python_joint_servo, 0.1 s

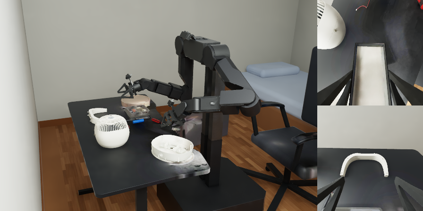R joints 3 6 -3 -114 -4 0 41, 438 -240 141, 94 -3 -34, -2 -100 3, 99. L joints 0 -63 -32 120 21 -20 -33, 302 227 88, 50 -44 -74, -86 -34 -39, 65. Camera 908 1746 802, -32 -88 -34, -94 35 0
right.servo_j([0.048, 0.101, -0.045, -1.989, -0.076, -0.005, 0.724])
right.gripper.move(0.099)
left.servo_j([0.000, -1.097, -0.565, 2.102, 0.371, -0.341, -0.572])
left.gripper.move(0.065)

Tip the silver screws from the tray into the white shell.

right.servo_j([0.052, 0.097, -0.041, -1.989, -0.071, -0.007, 0.721])
left.servo_j([0.054, -0.968, -0.589, 2.047, 0.477, -0.316, -0.650])
left.gripper.move(0.054)
